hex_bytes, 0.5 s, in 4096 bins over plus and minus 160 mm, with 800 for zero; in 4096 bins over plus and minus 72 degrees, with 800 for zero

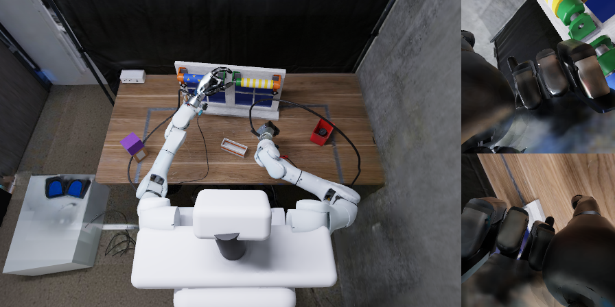R 180 1188 703, 49 84 24, 15 20 -97, 37, tips -24 -138 245, -23 -187 246, -5 -142 145, 20 -138 143, 37 -147 131. L -17 913 839, 99 -13 -1, 0 -1 100, 51, tips -47 136 233, -47 198 231, -20 155 132, 0 156 130, 15 166 116. Camera 1308, -1 89 46, 100 2 0

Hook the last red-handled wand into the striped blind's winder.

905B52B9C6BE8F27E3A008008008008008008008008008008008008008008008008008008008008008006E3800800800800800800800800800800800800800800800
